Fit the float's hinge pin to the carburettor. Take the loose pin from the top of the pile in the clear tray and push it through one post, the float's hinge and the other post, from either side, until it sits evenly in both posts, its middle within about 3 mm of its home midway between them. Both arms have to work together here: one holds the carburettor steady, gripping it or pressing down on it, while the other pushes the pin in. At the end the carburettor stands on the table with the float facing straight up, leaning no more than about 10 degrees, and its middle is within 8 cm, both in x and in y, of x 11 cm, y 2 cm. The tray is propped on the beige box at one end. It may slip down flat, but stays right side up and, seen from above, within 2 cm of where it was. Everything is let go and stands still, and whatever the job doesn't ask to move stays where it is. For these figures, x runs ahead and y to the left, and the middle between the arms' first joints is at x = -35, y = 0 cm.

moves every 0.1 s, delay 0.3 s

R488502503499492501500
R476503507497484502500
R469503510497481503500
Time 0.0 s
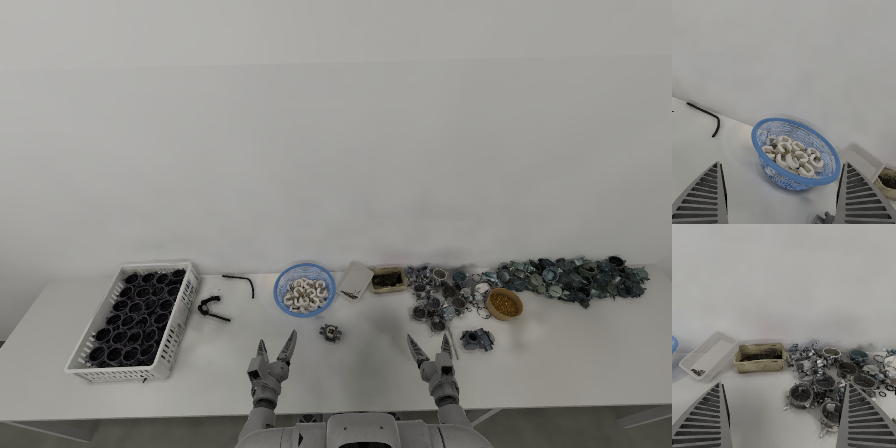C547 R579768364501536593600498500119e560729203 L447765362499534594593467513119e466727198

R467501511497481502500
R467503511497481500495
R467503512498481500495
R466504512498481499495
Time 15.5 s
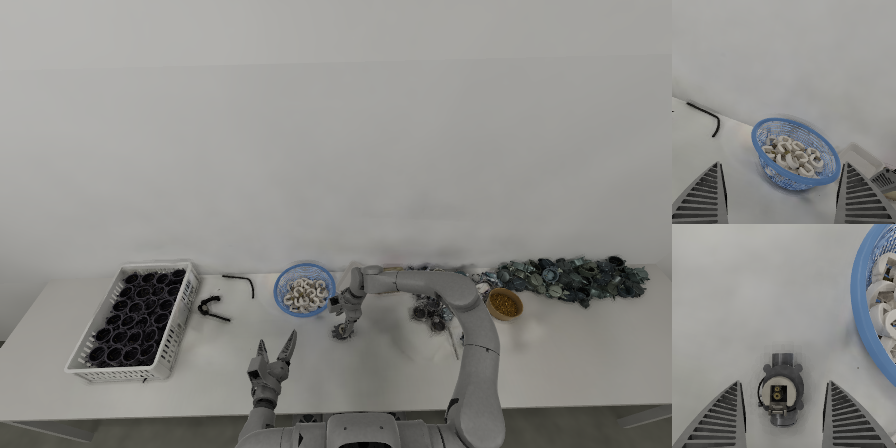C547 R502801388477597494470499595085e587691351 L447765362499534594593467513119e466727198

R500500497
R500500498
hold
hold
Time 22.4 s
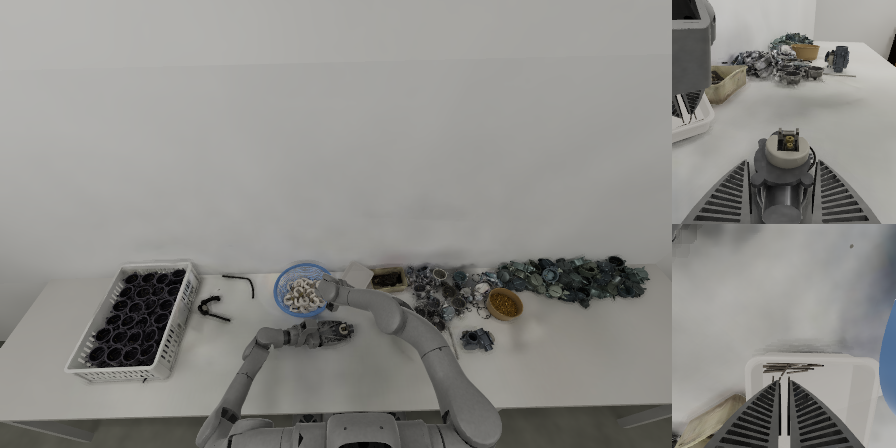C547 R518815434533584544419502558008e550708347 L505818389587542527530500405067e409749289

R503508499 L499502499500500500492
R502505499
R501503499 Le497497502
R501502499 Le497497502
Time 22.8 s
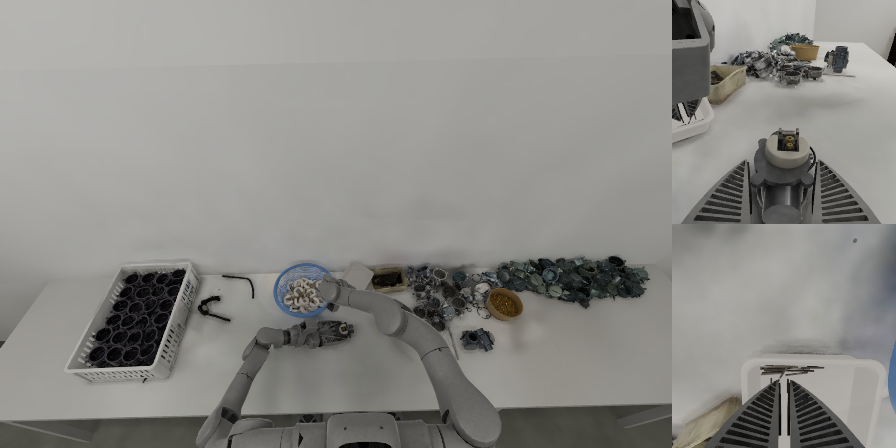C547 R518817435533584544419501558008e550711346 L505817389587542527530500404066e409749289

R501502499
R501502499
R501502499
R500502499
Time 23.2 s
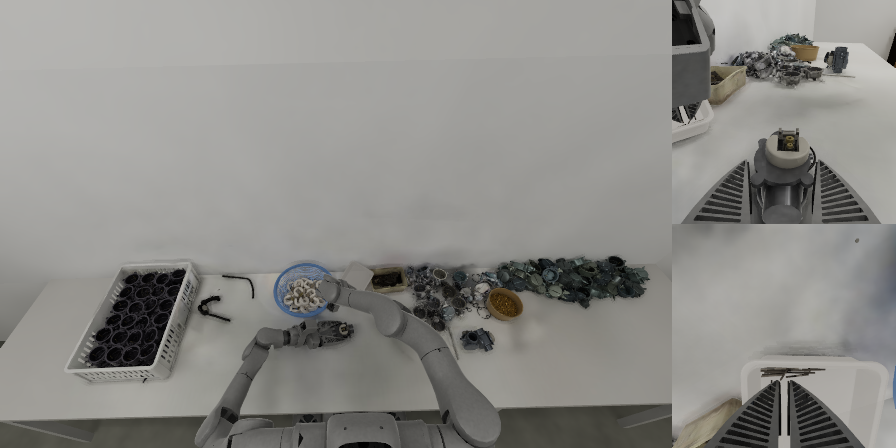C547 R518817435533584544419502558008e549712346 L505817389587542527530500404066e409748289

hold
hold
hold
hold
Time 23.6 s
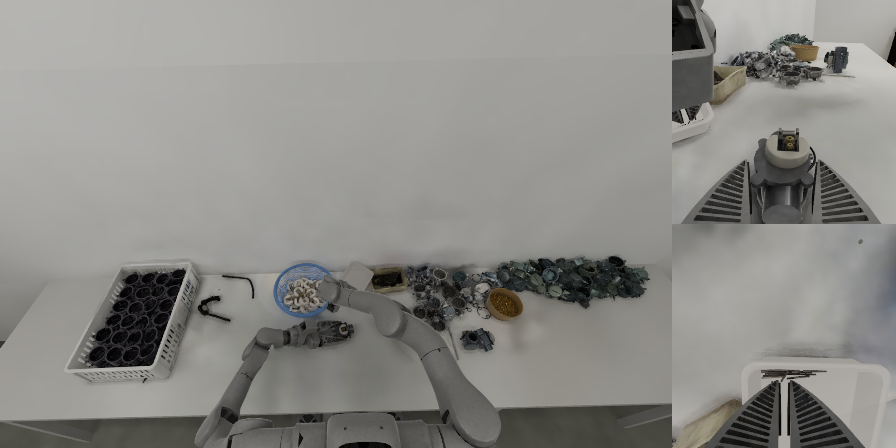C547 R518818435533584544418502558008e549712346 L505817389587542527530500404066e409748289

R501502500
R502504500
R501503500
R501502501
R501502502
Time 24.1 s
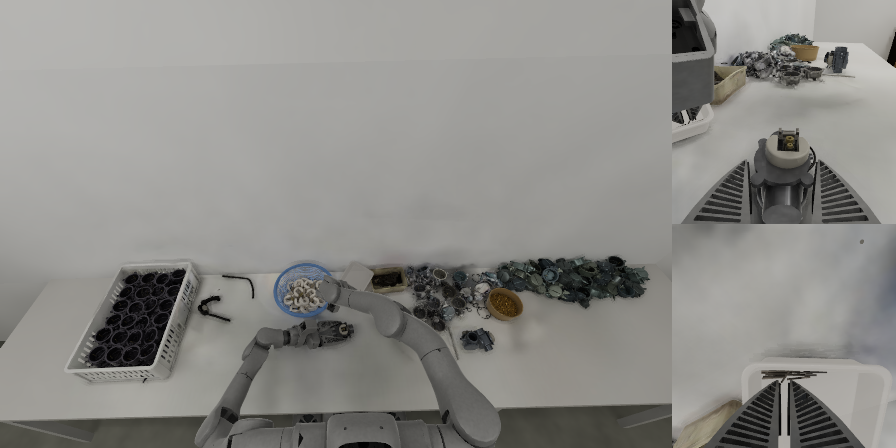C547 R519818435533584544418502558008e549713346 L505817389587542527530500404066e409748289

R500502502
R500501502
hold
hold
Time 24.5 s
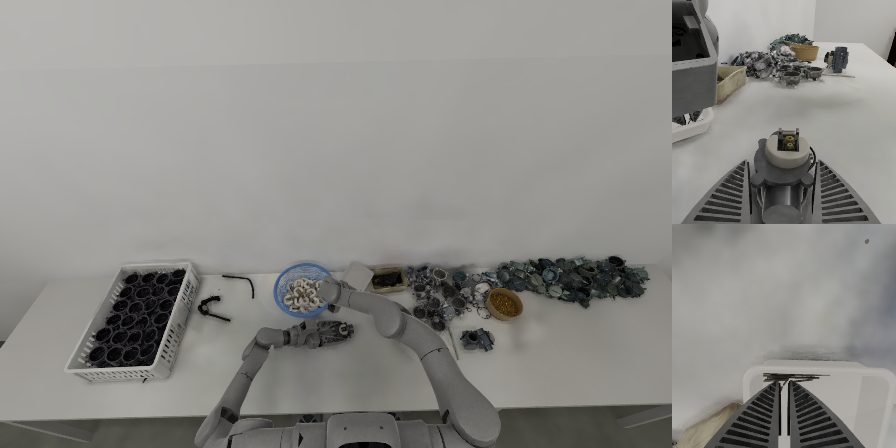C547 R519819435533584543419502558008e549713345 L505817389587542527530500404066e409748289

hold
hold
hold
hold
hold
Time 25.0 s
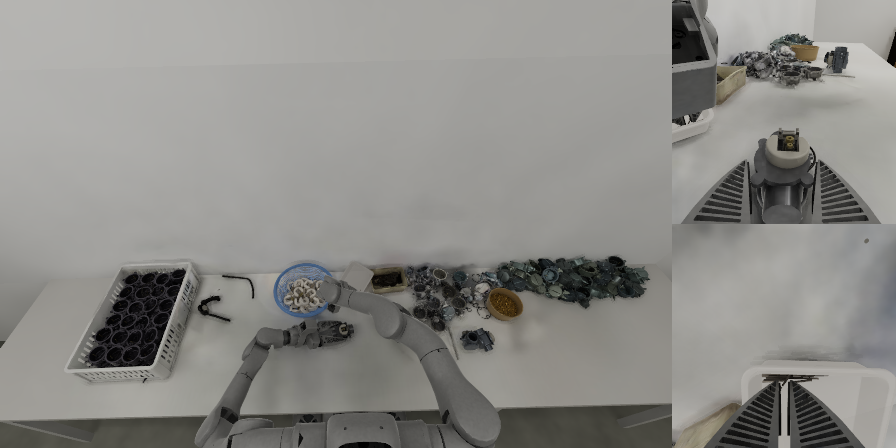C547 R519819435533584544418502558008e549714345 L505817389587542527530500404066e409748289

R500501500
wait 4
R499500500500500499495
R499500500500500500495
Re501499501
hold
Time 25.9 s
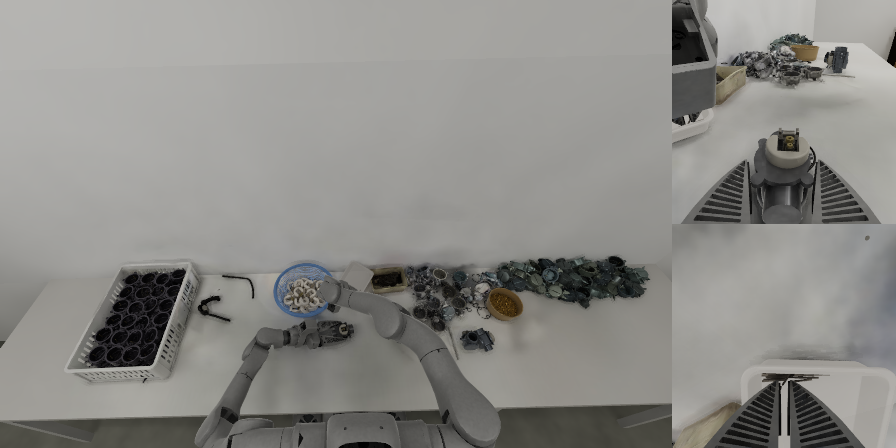C547 R519819436533583544418502558001e549714345 L505817389587542527530500404066e409748289

hold
R501498499
R501496499
R500488499
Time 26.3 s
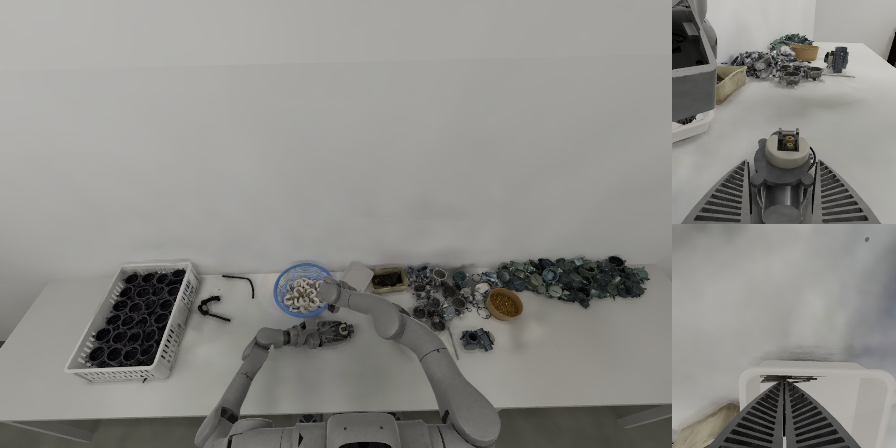C547 R519819435533583544418502557000e549714345 L505817389587542527530500404066e409748289

R499481500
R498473499
R496469497
R497478499
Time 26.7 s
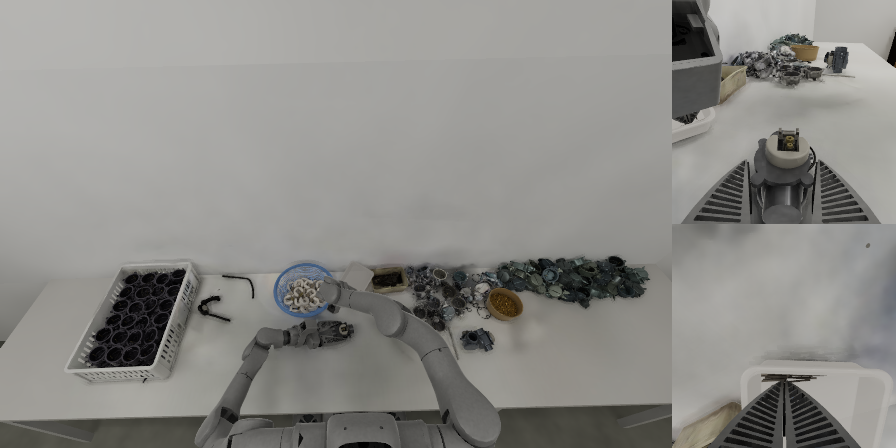C547 R518816434533584544418503557000e550710347 L505817389587542527530500404066e409748289

R500489502
R501496500
R501497500
R500497500
